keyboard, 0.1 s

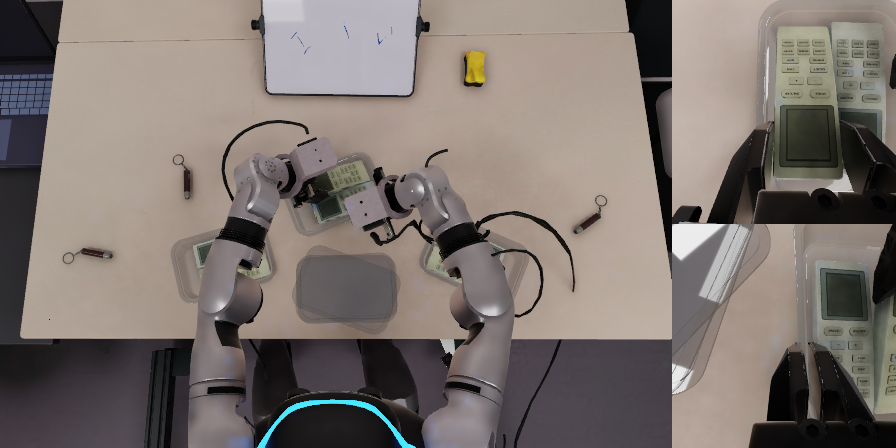R 24 813 187, -58 81 -9, -36 -16 92, 3. L -41 799 243, 52 84 18, 37 -2 -93, 43. Camera 846, -2 98 21, 100 2 0

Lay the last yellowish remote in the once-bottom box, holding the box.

R> x3 L> z15
